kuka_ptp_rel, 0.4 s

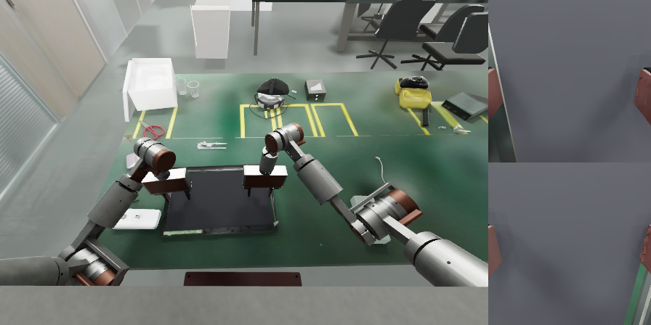R joints 146 -98 -126 -49 30 98 30, 500 -65 22, 0 8 -100, 6 -99 -8, 76. L joints -108 -92 123 -94 -12 107 -41, 479 261 23, 1 -8 -100, 9 -99 8, 76. Torso joints 27. Base. Camera 64 0 777, 62 0 -79, 0 -100 1

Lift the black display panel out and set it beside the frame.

R: PTP_REL {A1 -0.20, A2 0.44, A3 0.00, A4 -0.47, A5 0.11, A6 0.16, A7 -0.18}
R: GRIP(76.2)
L: PTP_REL {A1 0.00, A2 0.17, A3 -0.13, A4 0.00, A5 -0.10, A6 0.00, A7 0.17}
L: GRIP(75.9)
